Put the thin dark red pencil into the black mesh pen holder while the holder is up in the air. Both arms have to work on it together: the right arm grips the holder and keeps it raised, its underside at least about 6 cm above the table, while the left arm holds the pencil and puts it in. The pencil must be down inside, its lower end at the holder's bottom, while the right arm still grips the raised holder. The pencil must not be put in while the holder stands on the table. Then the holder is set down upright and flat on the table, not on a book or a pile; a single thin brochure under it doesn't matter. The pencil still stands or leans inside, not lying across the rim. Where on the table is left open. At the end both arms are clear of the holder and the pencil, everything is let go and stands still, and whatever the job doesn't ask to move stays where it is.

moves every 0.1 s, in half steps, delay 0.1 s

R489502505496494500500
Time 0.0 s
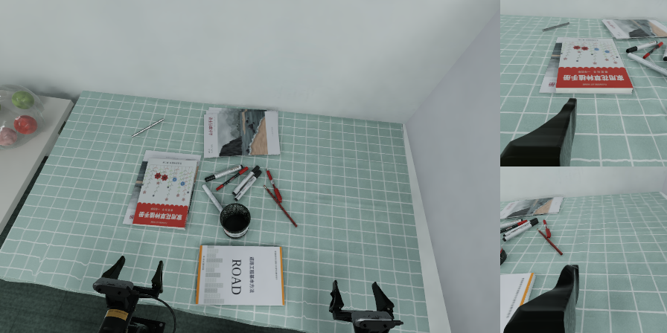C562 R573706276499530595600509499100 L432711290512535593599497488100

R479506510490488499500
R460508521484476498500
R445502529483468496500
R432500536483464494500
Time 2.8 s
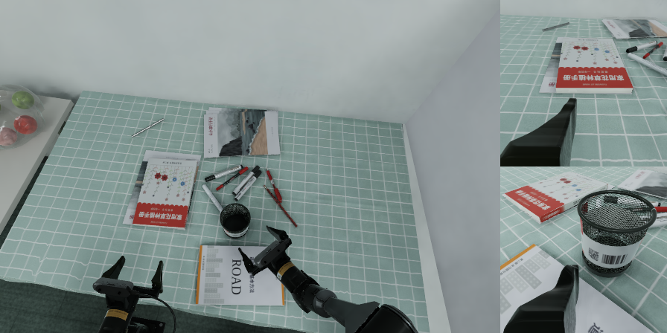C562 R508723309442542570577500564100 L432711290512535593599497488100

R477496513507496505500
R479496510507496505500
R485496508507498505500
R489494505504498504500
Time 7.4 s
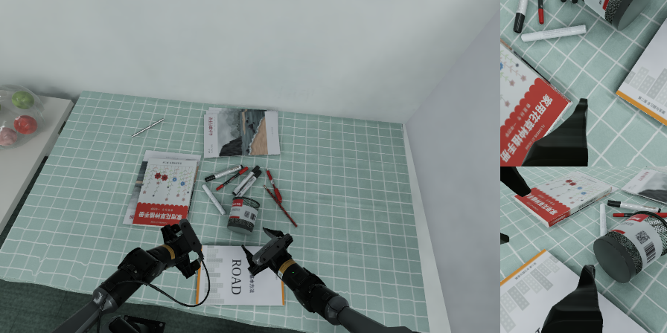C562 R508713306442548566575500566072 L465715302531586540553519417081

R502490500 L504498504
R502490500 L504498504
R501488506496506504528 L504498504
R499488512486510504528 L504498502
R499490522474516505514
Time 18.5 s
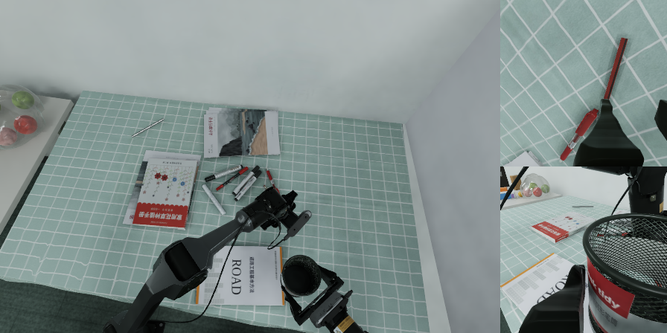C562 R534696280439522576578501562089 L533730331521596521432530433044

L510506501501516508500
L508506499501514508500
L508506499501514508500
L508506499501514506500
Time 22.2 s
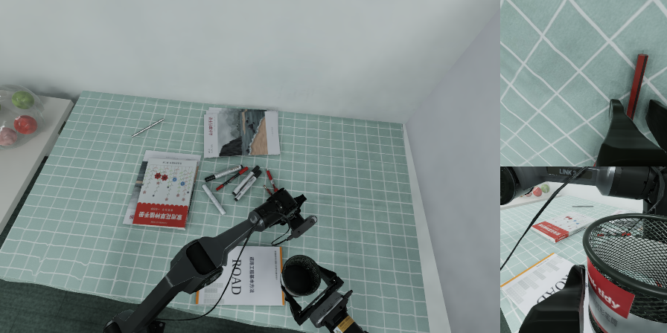C562 R534696280439522576578501562089 L538739333518597519422526444027

L500534504
L500500500
L500500500500500500500
L500504500
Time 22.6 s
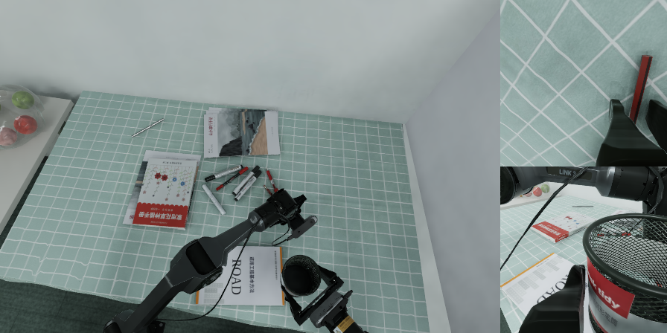C562 R534696280439522576578501562089 L539739334519596520422527444027

L500506500
L500510500
L500516500
L500516500500500500495
L500516500500500500495
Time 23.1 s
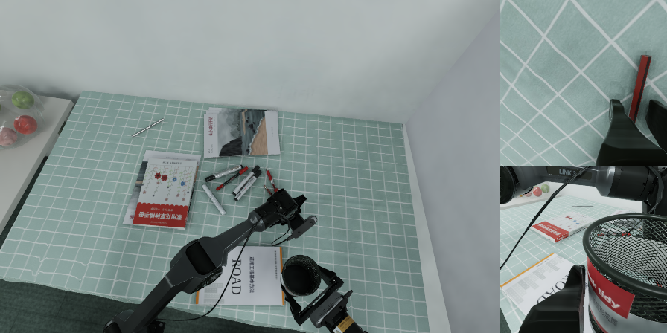C562 R534696280439522576578501562089 L539739334519596520422527444026

L500514500500500500491
L502516502500500500491
L502516502500500500491
L502514502500500500493
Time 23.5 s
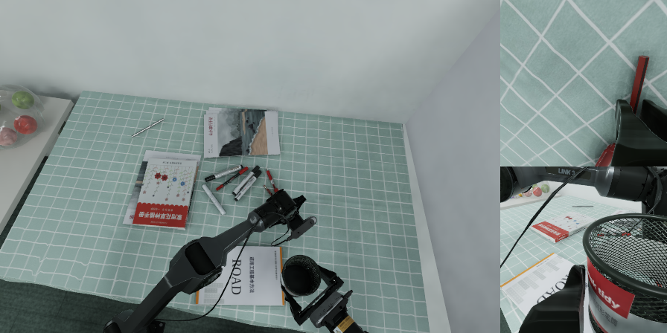C562 R534696280439522576578501562089 L538740333519596520422527444014

L500506500500500500494
L498498498500500500495
L496484496500500500495
L493470493502500498495
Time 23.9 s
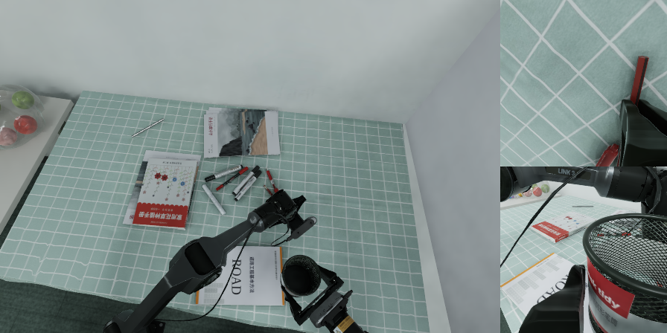C562 R534696280439522576578501562089 L538740333519596520422527444006

L489446489502500498495
L486426487504500496506
L491442493
L493468495
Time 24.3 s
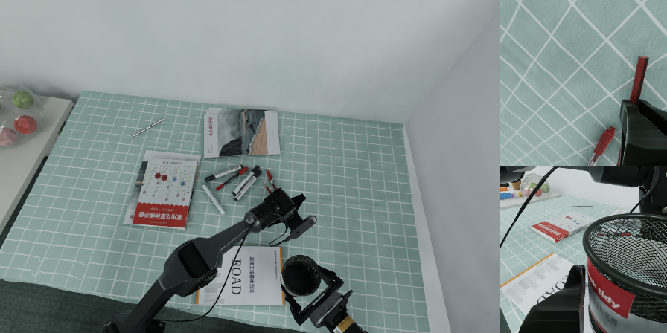C562 R534696280439522576578501562089 L537732332521595522422530445006

L496492496
L496502496
L498500496
hold
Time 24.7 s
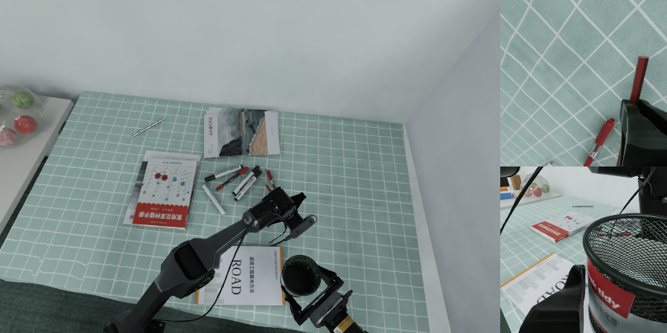C562 R534696280439522576578501562089 L537730332521595522422530445006

hold
hold
hold
hold
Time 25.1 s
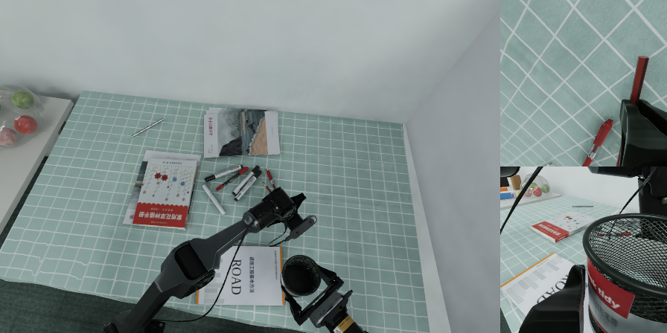C562 R534696280439522576578501562089 L537730331521595521422529445006

L500476502501494494500
L500452502502488486500
L502418502507482473500
L506394503510476463500
L511384505511474456500
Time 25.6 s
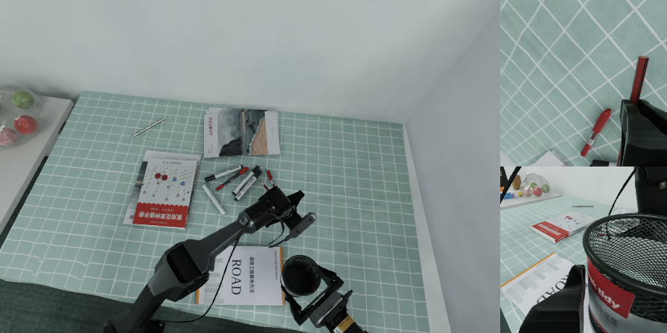C562 R534696280439522576578501562089 L535722331525594525428535441006

L512384503509474455500
L512390499507476453500
L512394497504476451500
L511396495502476449500
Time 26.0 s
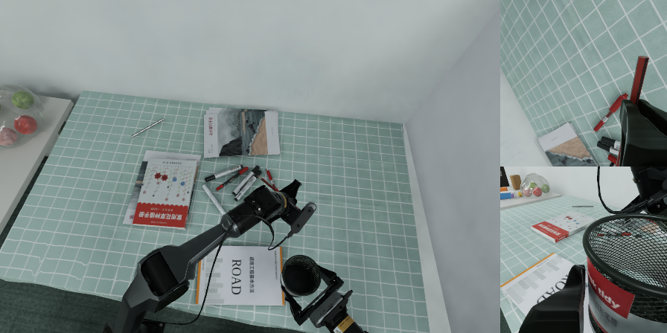C562 R534696280439522576578501562089 L536703331541584535446553435006

L511396493502478449500
L511398491500478450500
L511400487500480448500
L510402485498482446500
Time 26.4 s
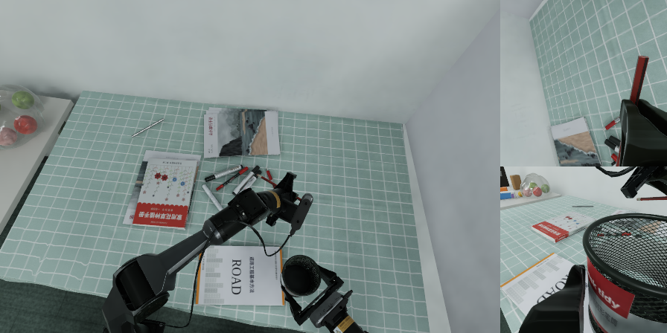C562 R534696280439522576578501562089 L536687330555572542469565430006

L508404483496482446500
L506408479494484446500
L505410475494486446500
L505414471492488447500
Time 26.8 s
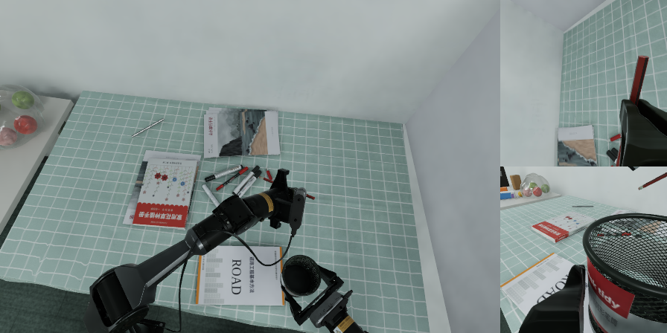C562 R534696280439522576578501562089 L536674326567557547494568427006

L503416470490488445500
L500420464488490445500
L497422460486492445500
L497428454484496446500
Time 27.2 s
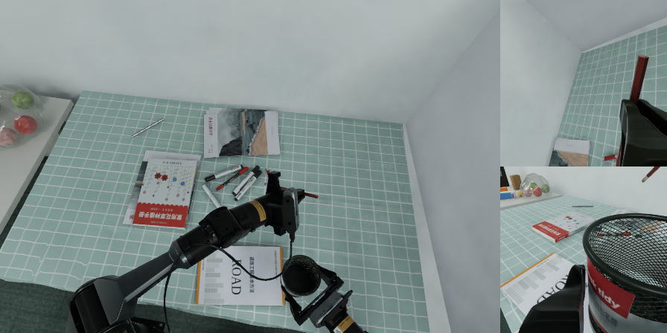C562 R534696280439522576578501562089 L535662320577540549516563424006

L494432450482498446500
L492440445480500446500
L491446441478500446500
L489452437476502448500
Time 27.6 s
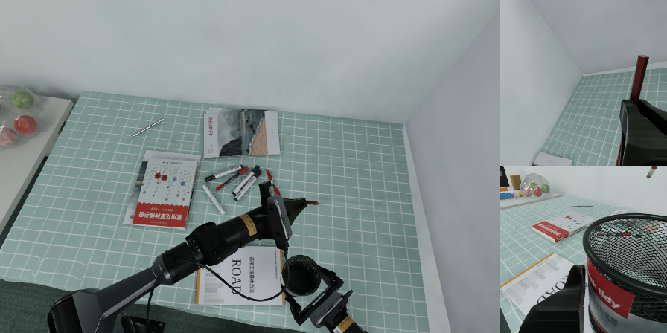C562 R534696280439522576578501562089 L534653309586522546532547418006

L484458433476504450500
L482466428474508453500
L479470424472512453500
L486476449482510466500
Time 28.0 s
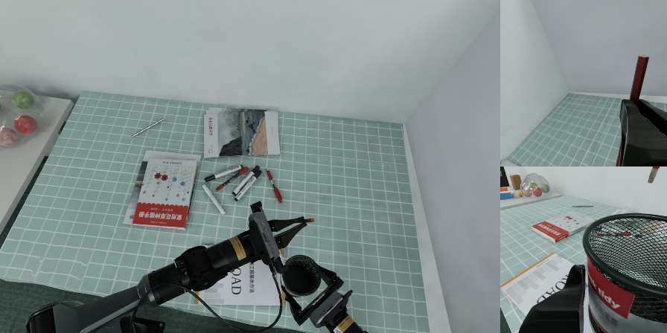C562 R534696280439522576578501562089 L532650298590510542538528412006

L490480449485512472500
L490484447485512474500
L488488445485512476500
L492486463490508479500
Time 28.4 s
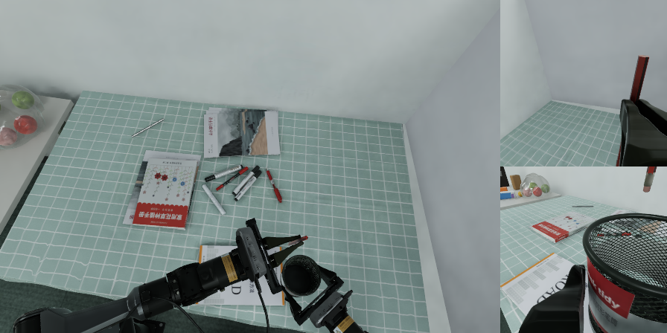C562 R534696280439522576578501562089 L530649288593501536535514407006

L493488471490506481500
L493488475490506483500
L493490477490506485500
L494488481490504487500
